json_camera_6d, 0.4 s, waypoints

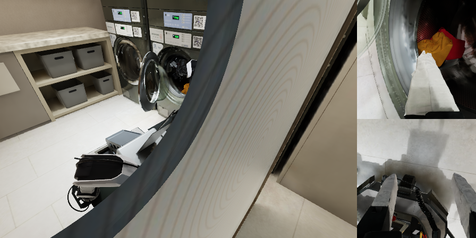R -22 371 721, 32 77 55, -57 63 -54, 60. L -13 -405 1499, -24 -17 96, 76 -64 8, 0. Camera 1182, 0 -81 -59
{"right": {"position": [-0.022, 0.371, 0.721], "rotation": [0.758, 0.142, -0.636, -0.567, 0.625, -0.536], "gripper": 0.060}, "left": {"position": [-0.013, -0.405, 1.499], "rotation": [-0.598, -0.749, -0.284, 0.764, -0.640, 0.079], "gripper": 0.000}}

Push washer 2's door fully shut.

{"right": {"position": [-0.022, 0.371, 0.721], "rotation": [0.759, 0.142, -0.636, -0.567, 0.625, -0.537], "gripper": 0.060}, "left": {"position": [-0.091, -0.455, 1.374], "rotation": [-0.435, -0.792, -0.429, 0.705, -0.596, 0.385], "gripper": 0.000}}
